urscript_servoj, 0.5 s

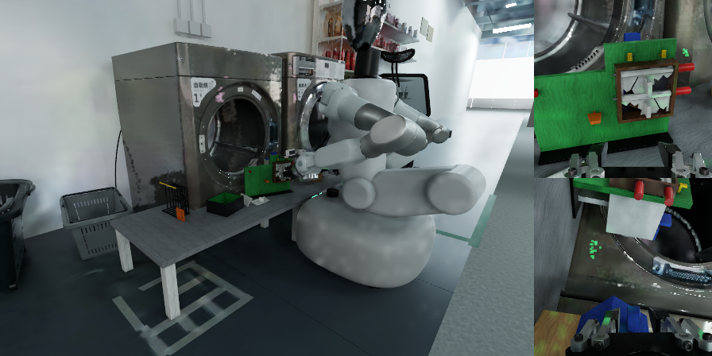R joints -113 46 14 114 -73 -19 41, 302 -181 368, 94 34 7, -13 15 98, 36. L joints 135 -66 -50 -137 -16 0 23, 251 182 375, 77 -47 -44, -52 -85 -1, 60. Camera -569 1156 758, 67 -68 -29, -71 -70 1
servoj([-1.9755, 0.8102, 0.2357, 1.9871, -1.2769, -0.3296, 0.7224]) # right
rq_move(162) # right
servoj([2.3485, -1.1479, -0.8697, -2.3916, -0.2787, -0.0015, 0.3952]) # left
rq_move(100) # left

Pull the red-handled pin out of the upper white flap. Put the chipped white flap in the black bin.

servoj([-2.0166, 0.8079, 0.2154, 2.0000, -1.2992, -0.3338, 0.7500]) # right
rq_move(184) # right
servoj([2.1813, -1.2969, -0.5388, -2.2542, -0.0663, -0.2366, 0.1942]) # left
rq_move(178) # left
